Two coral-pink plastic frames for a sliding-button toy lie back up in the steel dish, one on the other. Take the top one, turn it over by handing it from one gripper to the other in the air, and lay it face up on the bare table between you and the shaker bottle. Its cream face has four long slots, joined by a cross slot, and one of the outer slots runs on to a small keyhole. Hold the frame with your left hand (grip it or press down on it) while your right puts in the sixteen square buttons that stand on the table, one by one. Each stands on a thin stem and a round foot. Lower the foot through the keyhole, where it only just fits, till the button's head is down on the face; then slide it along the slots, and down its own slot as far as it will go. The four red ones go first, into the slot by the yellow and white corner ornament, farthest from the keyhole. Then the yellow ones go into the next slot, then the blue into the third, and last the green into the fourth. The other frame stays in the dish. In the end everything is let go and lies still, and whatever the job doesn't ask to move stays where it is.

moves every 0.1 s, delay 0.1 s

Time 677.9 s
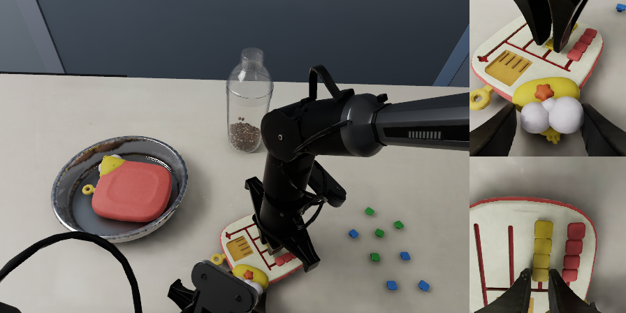C547 R522621312498600495546497411014 L511625297544553572586499448054

R499495500500501499507
R499490500
R508491505500500500500
R517493508500499500500
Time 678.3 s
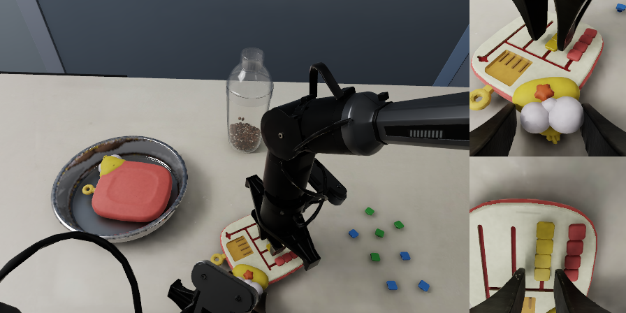C547 R522620313498600496546498411022 L511625297544553572586499448054

R530496512501498499505
R539498513501496499505
R536499510500496499500
R536500510501496499500
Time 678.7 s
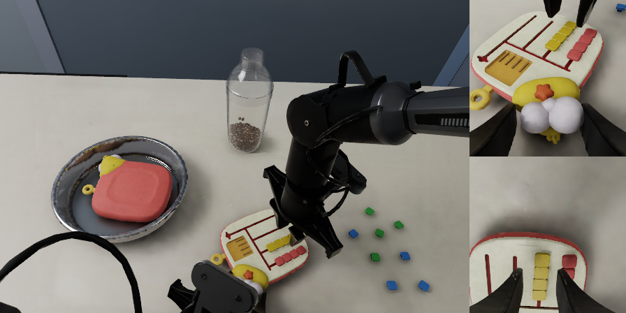C547 R533618317498600498548499413027 L511625297544553572586499448054

R538501510501496499500
R538502509501496499500
R540503508501496499500
R538504506501496500500
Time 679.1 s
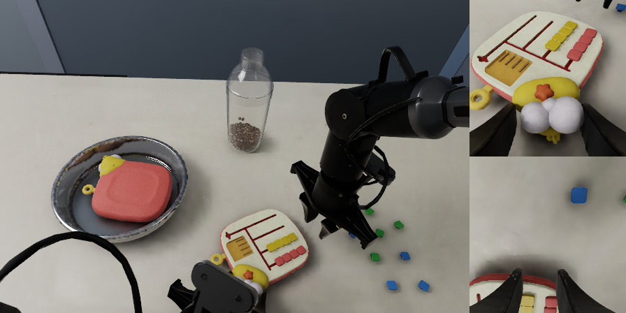C547 R545619320499600499552500415027 L511625297544553572586499448054

R535504504501497500500
R525503502
R520502501500498500500
R517502501
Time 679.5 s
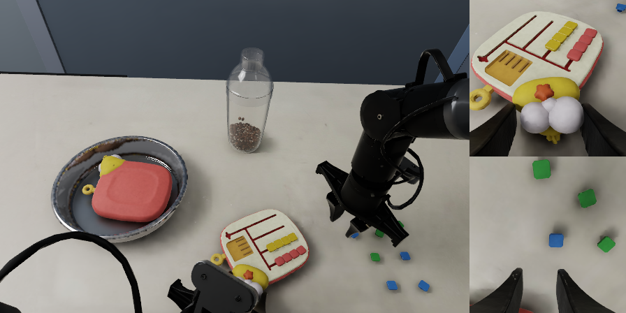C547 R554620321499600500554500416027 L511625297544553572586499448054

R516502500
R514502500500499500500
R510502499
R506504500
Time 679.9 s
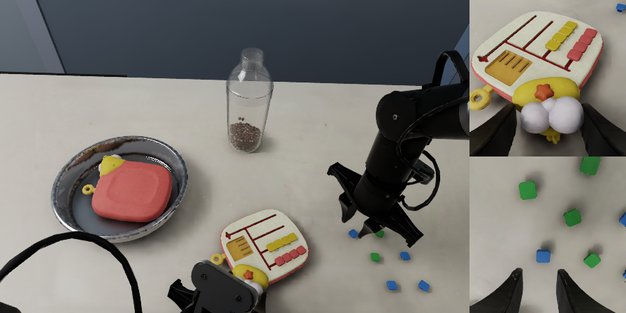C547 R559620321500600500555500417027 L511625297544553572586499448054

R502507500
R501509500
R500511499
R501511498
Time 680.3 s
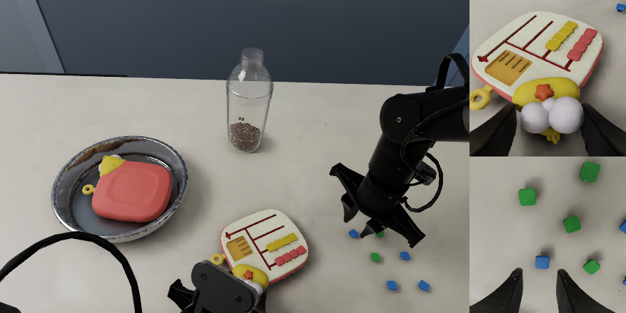C547 R560621322499600501556502417027 L511625297544553572586499448054

R501509497
R501507497
R501506498
R501505498
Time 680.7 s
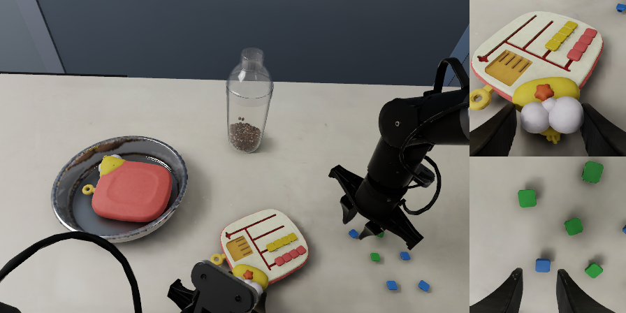C547 R560622322499600501556501417027 L511625297544553572586499448054

R501504498
R500502499
hold
hold
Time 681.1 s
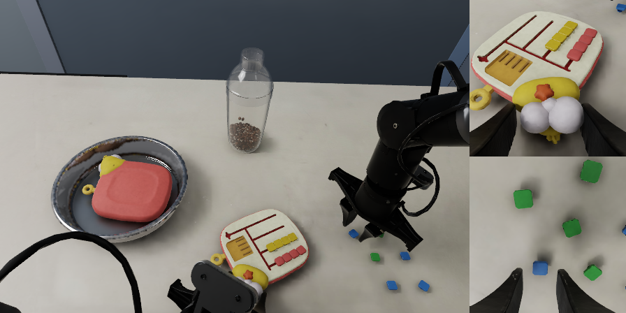C547 R560623321500600500556500417027 L511625297544553572586499448054

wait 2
R500504501
R500509501
R500508501
R500504500
R500501500500500500473
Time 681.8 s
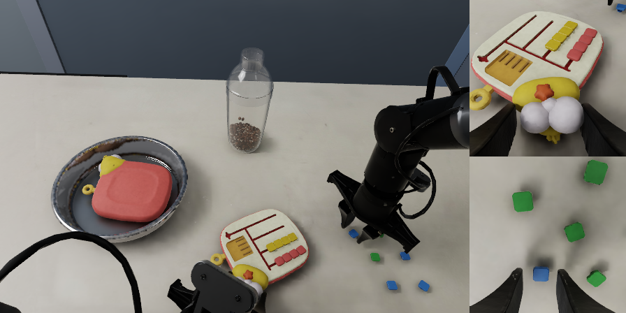C547 R560626322499600500556501417027 L511625297544553572586499448054

R500500500500500500473
R500500499500500500487
R500500499500500500488
R500500500500500500488
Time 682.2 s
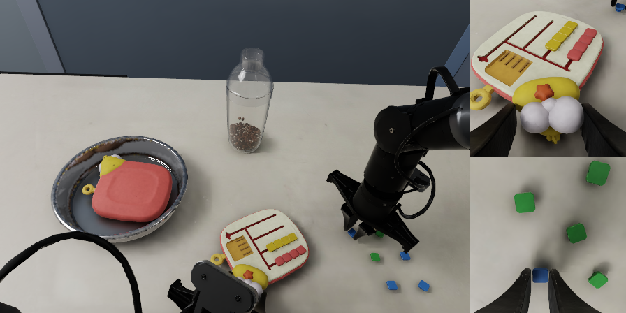C547 R560626322499600500556501417013 L511625297544553572586499449054

R500500499500500500488
R494491501
R488481502501500501490
R474479505501501503490
R462478508503502504490
R454481509503504505490
R452483507503504506490
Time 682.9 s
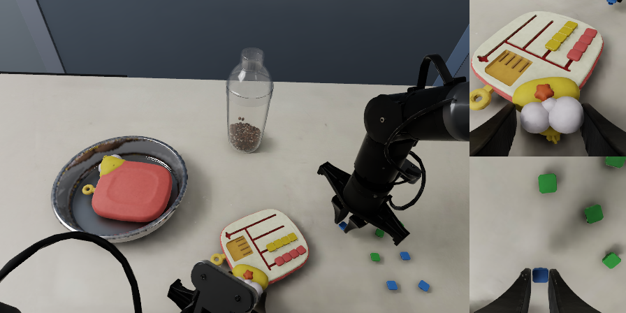C547 R553621324498600502556503417013 L511625297544553572586499449054

R452485504502505506490
R452487502501504505490
R452491499501505505490
R451495497502504506490
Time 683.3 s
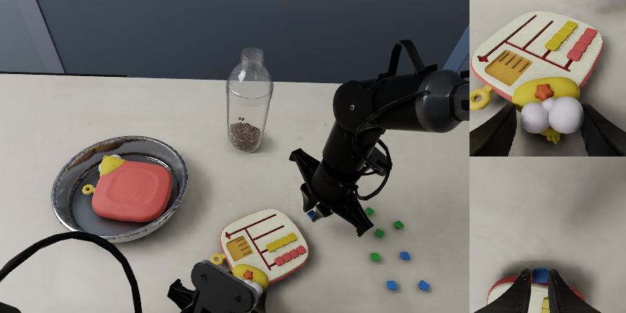C547 R539617326492600506553509415013 L511625297544553572586499449054

R453497496502504506490
R452498496502505506490
R450497496503505507490
R455497495503505506490
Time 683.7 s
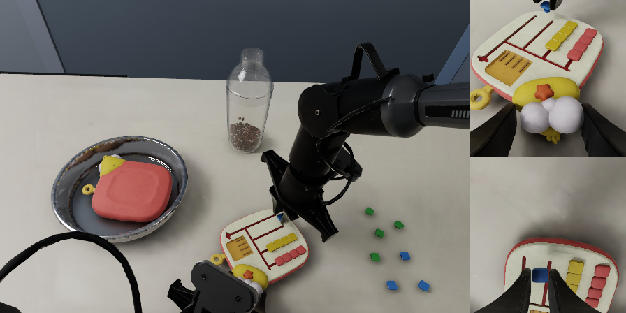C547 R524617324488599507549512414013 L511625297544553572586499449054

R459497494503504506490
R464498494503504505490
R468498495502503505490
R472498496502503505490
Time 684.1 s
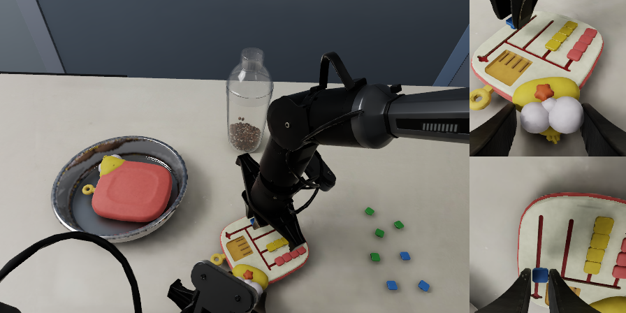C547 R513618321484598510546517413013 L511625297544553572586499449054

R478497497501502504490
R481498497501502503490
R483498497
R483499498
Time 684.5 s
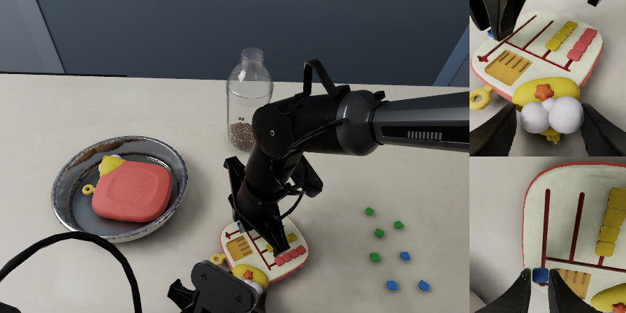C547 R509618320483598511544518412013 L511625297544553572586499449054

R484499498
R484499498
R485499498
R487498498
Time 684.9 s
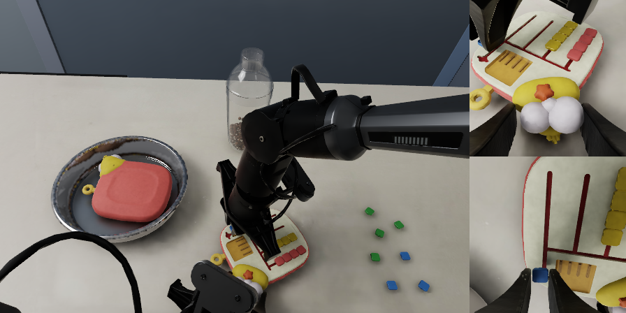C547 R506619319483598511544518412013 L511625297544553572586499449054

R490497499
R491497500
R492497501
R493497501
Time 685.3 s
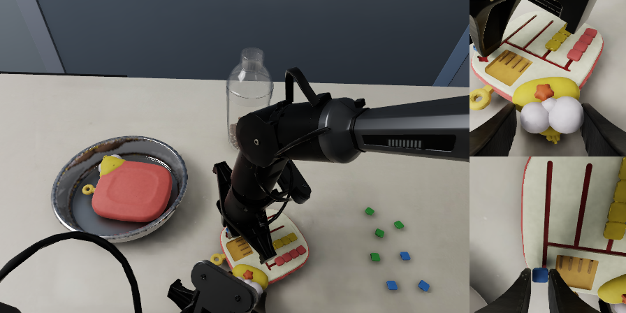C547 R505620318482598511544518412012 L511625297544553572586499449054

R493496501
R493496501
R494497501
R496498500
hold
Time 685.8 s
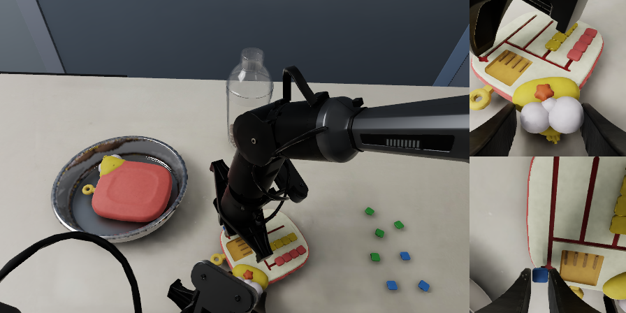C547 R504619319482598512543519412012 L511625297544553572586499449054

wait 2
R499502498
R499505496
R499506496
R501507496
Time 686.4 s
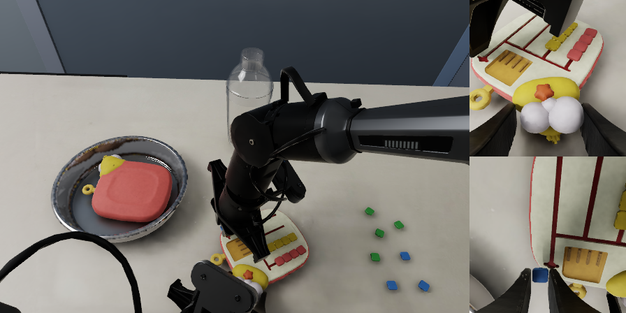C547 R502619319480597513543520412012 L511625297544553572586499449054

R503507496
R504507496
R506506494
R507505493
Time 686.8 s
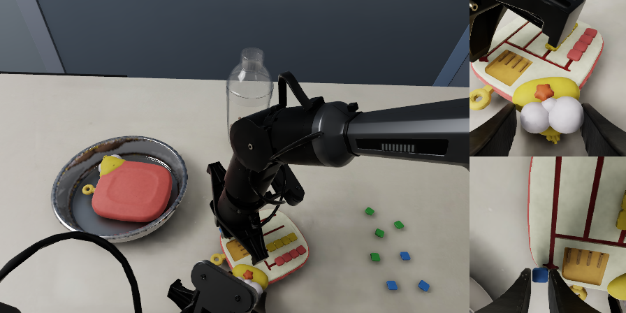C547 R502620318481597513543520412012 L511625297544553572586499449054

R508504492
R510504491
R510504491
R510504491
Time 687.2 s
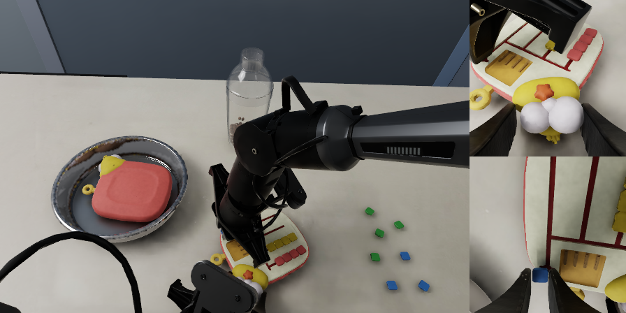C547 R503620318480597514542522412012 L511625297544553572586499449054

R509505492
R508507492
R507507494493500493490
R506507494488499488490
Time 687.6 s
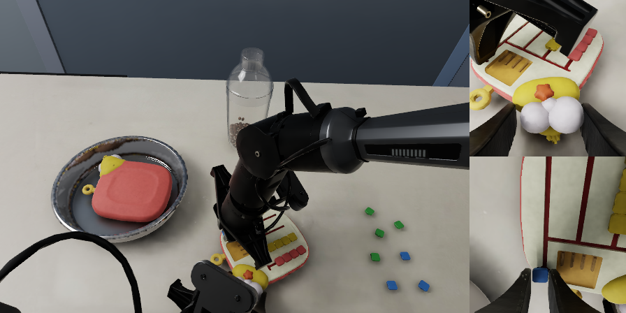C547 R503620318480597514542521412012 L511625297544553572586499449054

R506506495484499484490
R506506496483499482490
R509507497488499486490
R512507499493500491490
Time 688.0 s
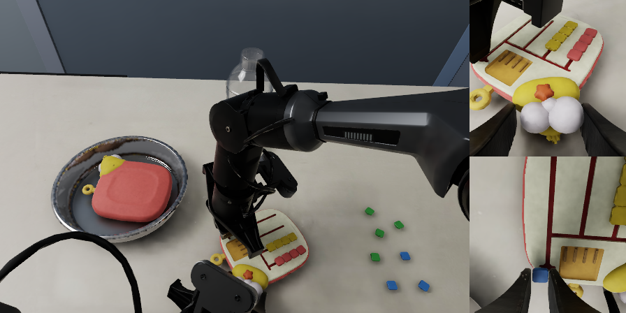C547 R502620318492600501544504410012 L511625297544553572586499449054

R514507498496500494490
R514507499497500495490
R514507499497499496490
R513507499497499496490
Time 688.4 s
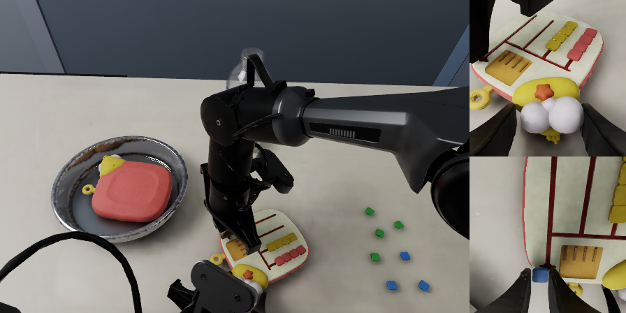C547 R502620318494600498544501410012 L511625297544553572586499449054

R513507498497500496490
R513507498497500496490
R513507498498500496490
R513507498498500496490
R512507498498500496490
R511506498498500496490
R509506497498499497490
R509506498498500497490
R509505498498500497490
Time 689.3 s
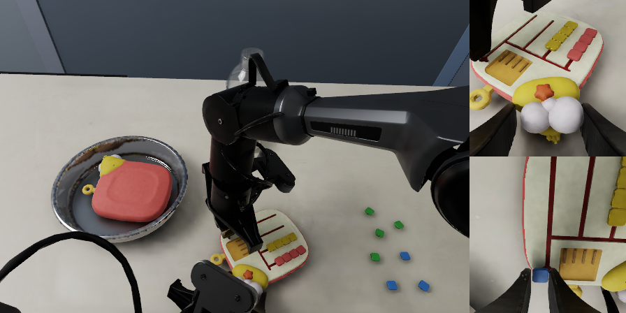C547 R503620319495600498544500410013 L511625297544553572586499449054

R508505498498500497490
R508505498498500497490
R508505498498500497490
R508505498498500497490
R508505498498500497490
R507505498498500497490
R507505498499500497490
R507505498499501497490
R507505498498501497490
R507505498499500497490
R500503499
R494502499
R492501499
R493499499
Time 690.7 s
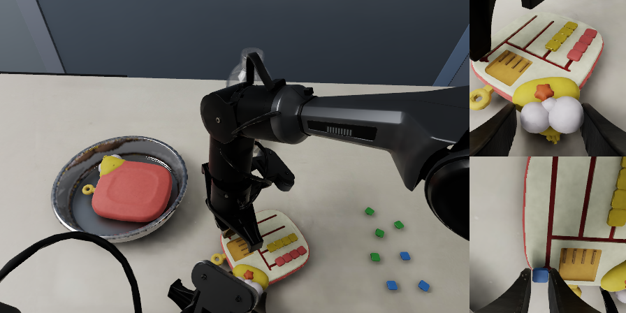C547 R503620319497600496545498411013 L512625297544553572586499448054

R493497499
R493495500503500504490
R493493500506501507490
R496493500509501510490
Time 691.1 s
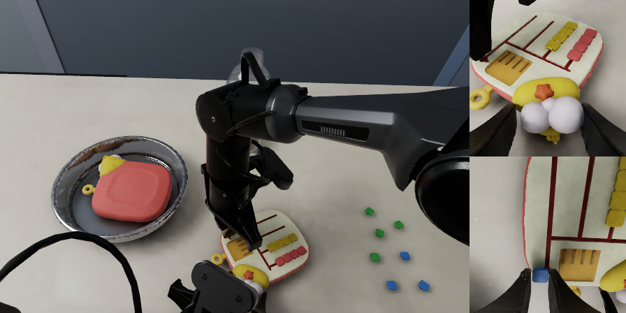C547 R503620319498600496545498411013 L512625297544553572586499448054

R497492502510501512490
R496492502509500511490
R492492503509500512490
R489493502510501513490
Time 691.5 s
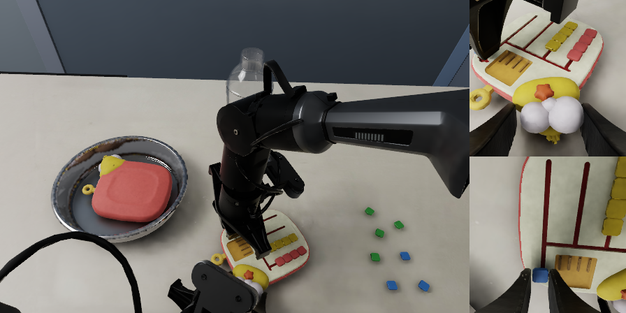C547 R505620318489599506545510411013 L512625297544553572585499448054

R489493502508501511490
R489492502505501508490
R489492502503501506490
R489492502503501505490
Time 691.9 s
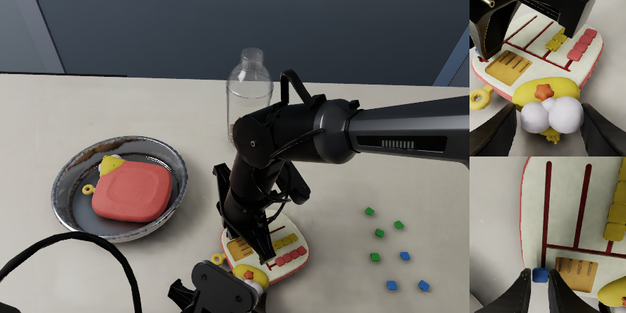C547 R505620318484598510544516412013 L512625297544553572585499448054

R489492502502501505490
R489492502502501505490
R489492502502501504490
R491493501502500504490
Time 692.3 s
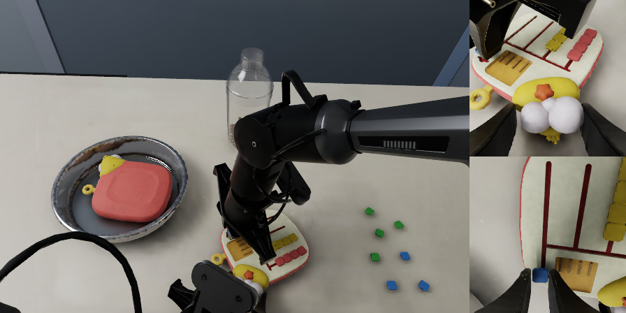C547 R505620318484598511543517411013 L512625297544553572586499448054

R491493501502500503490
R492494501502500503490
R494494502
R495495502
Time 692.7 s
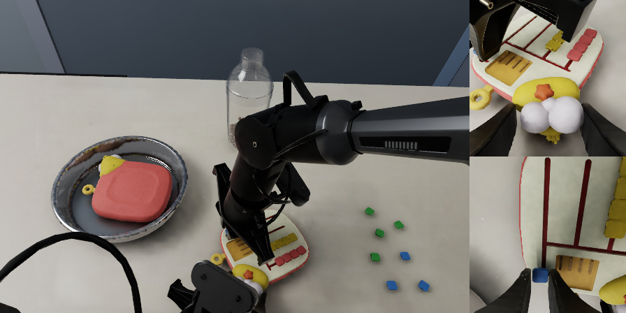C547 R505620318482598511542518411013 L511625297544553572586499448054

R497495502
R498496501
R499497501
R499498501
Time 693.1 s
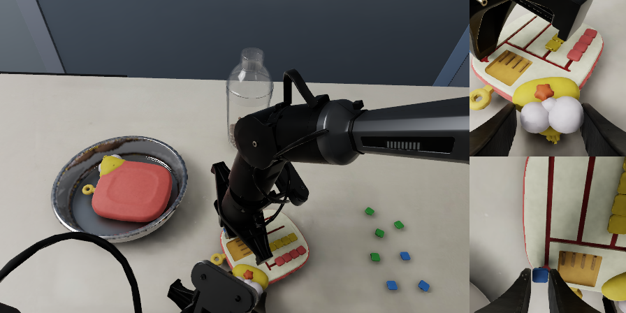C547 R504619318481597512542519411013 L511625297544553572586499448054

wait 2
R499501500
R498502499
R498502499
R499502499
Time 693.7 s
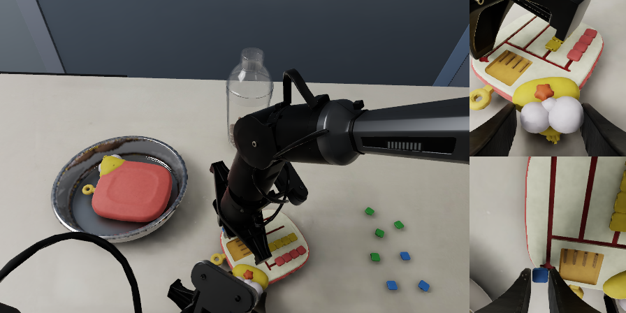C547 R503619318481597513542520412013 L511625297544553572586499448054

R500502499
R501502499
R501502499
hold
R501502499
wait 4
R501502499
R502502499
R501504499
R501504499
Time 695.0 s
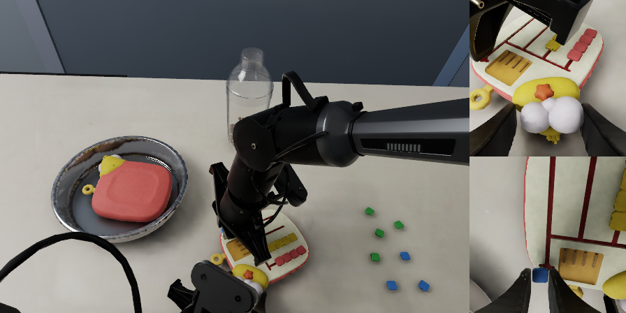C547 R503620318481597513543520412013 L511625297544553572586499448054

R501504499
R501504499
R503504498
R504503496
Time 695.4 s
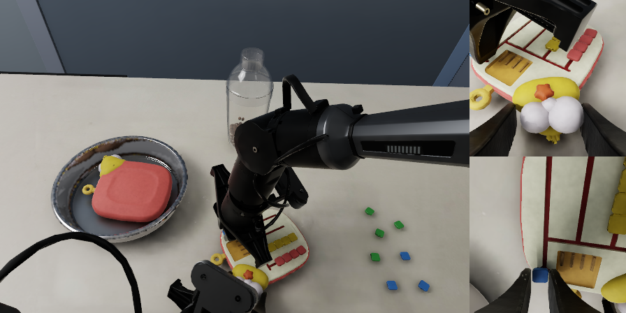C547 R504621318481597513542520412013 L511625297544553572586499449054

R505502495
R506503494
R507503494
R505501495
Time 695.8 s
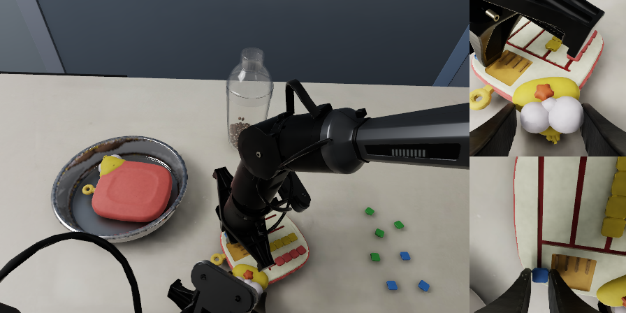C547 R504621317480597513542521411013 L511625297544553572586499449054

R505503495
R504504496
R503504497493499493490
R503504497488499488490
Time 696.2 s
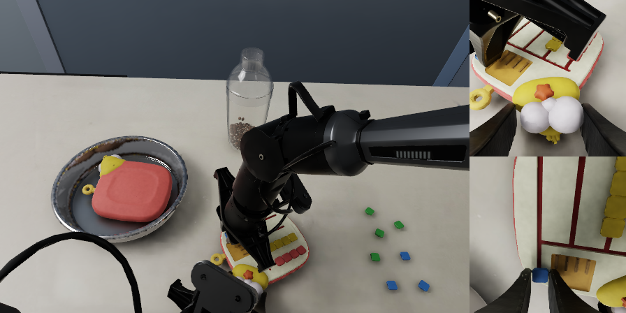C547 R504621317480597514541521411013 L511625297544553572586499449054

R503503498485499484490
R504503499484498483490
R506503501489499487490
R509503502494499492490
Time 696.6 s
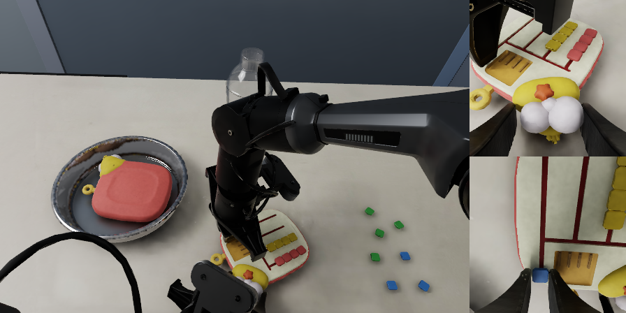C547 R503621317493600500544503410013 L511625297544553572586499449054

R510503503497500496490
R510503503498500497490
R510503502498499497490
R510503502499500497490
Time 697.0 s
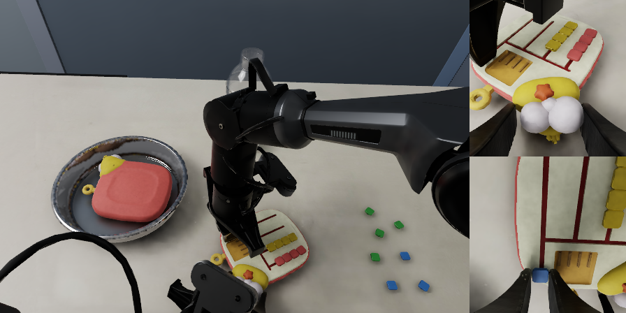C547 R504621318496600497544499410013 L511625297544553572586499449054

R509503502499500497490
R508503502499499497490
R508503502499499497490
R508503502499499497490
R508503502
R506502501
R504502500
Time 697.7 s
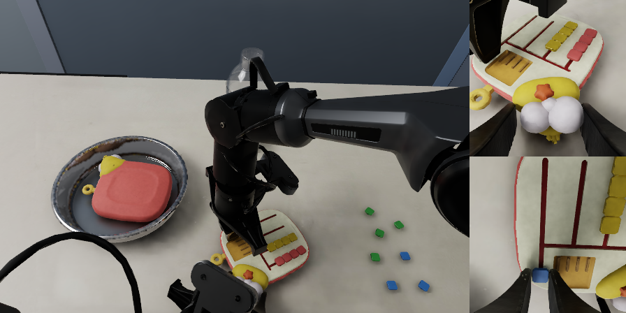C547 R505622318497600497544498410013 L511625297544553572586499449054

R502502500
R502502500
R501502500
R501502499
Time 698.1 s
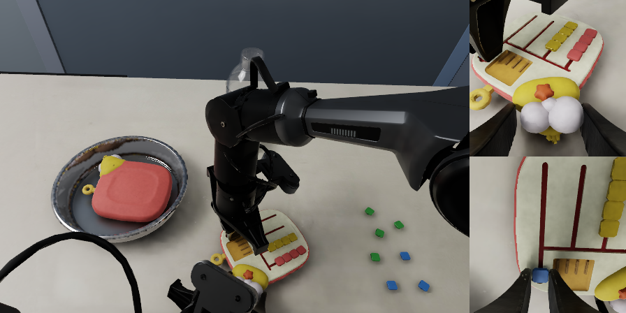C547 R505622318498600496545498411013 L511625297544553572586499448054

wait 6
R503500501
R504498503
R508498505
R512498506
R514498505
R515498505
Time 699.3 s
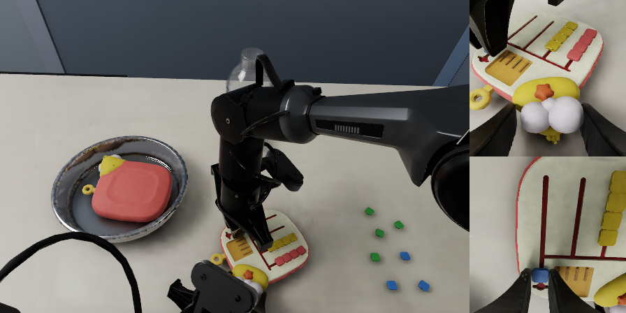C547 R508622320498600496545497411013 L511625297544553572586499448054

R513498504
R511498503
R510498502
R510498501
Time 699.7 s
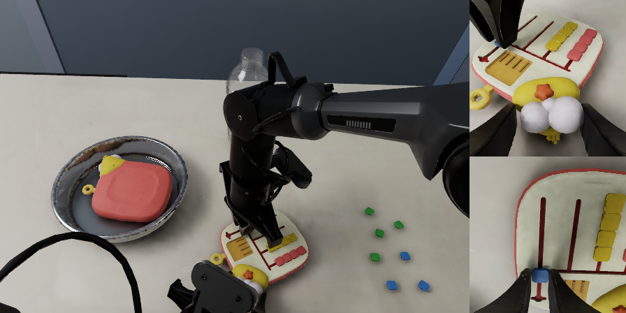C547 R511622321498600496545497411013 L511625297544553572586499448054

R509498500
R508498500
R506498497
R504498495
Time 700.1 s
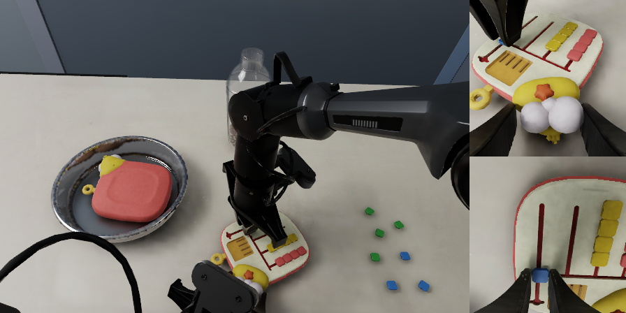C547 R512622321497600496545498411012 L512625297544553572585500448054

R503498493
R501498491
R500498490
R499498488
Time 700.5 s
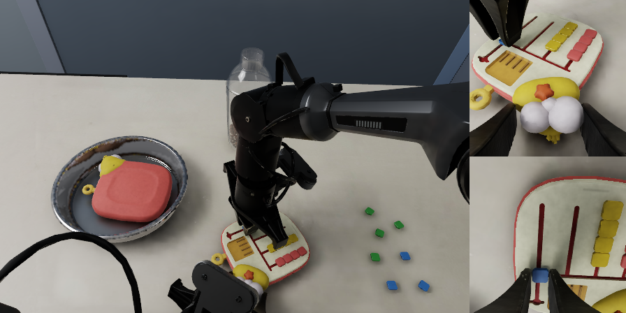C547 R512622321497600497545499411012 L512625297544553572585500448054

R499498489
R499498489
R500498489
R500497489
